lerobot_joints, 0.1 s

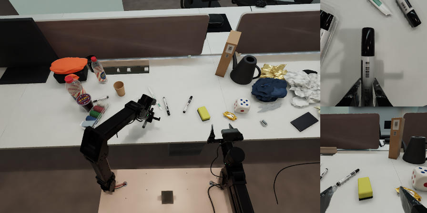R joints 3 0 -1 3 -1 0, 245 -285 161, 100 6 0, 6 -100 0, 88. L joints -31 101 76 -43 -4 -9, 356 99 80, 35 -15 -92, -37 -93 1, 16. Camera -145 14 969, 54 1 -84, -1 -100 -2
{"right_j1.pos": 2.9, "right_j2.pos": -0.1, "right_j3.pos": -1.0, "right_j4.pos": 3.2, "right_j5.pos": -1.4, "right_j6.pos": 0.3, "right_grip.pos": 100, "left_j1.pos": -30.9, "left_j2.pos": 100.9, "left_j3.pos": 76.4, "left_j4.pos": -42.9, "left_j5.pos": -4.2, "left_j6.pos": -8.5, "left_grip.pos": 18}

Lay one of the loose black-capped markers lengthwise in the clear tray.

{"right_j1.pos": 2.9, "right_j2.pos": -0.1, "right_j3.pos": -1.0, "right_j4.pos": 3.2, "right_j5.pos": -1.4, "right_j6.pos": 0.3, "right_grip.pos": 100, "left_j1.pos": -18.3, "left_j2.pos": 101.8, "left_j3.pos": 78.3, "left_j4.pos": -43.4, "left_j5.pos": 5.1, "left_j6.pos": 14.8, "left_grip.pos": 0}
